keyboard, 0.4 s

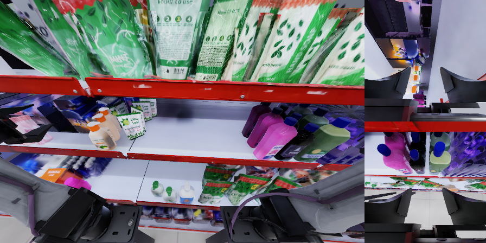R 516 203 159, 0 56 83, 100 1 0, 87. L -551 232 322, -8 1 100, -2 -100 1, 87. Camera 417, 1 61 79, 100 -1 0

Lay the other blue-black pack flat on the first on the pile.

esc
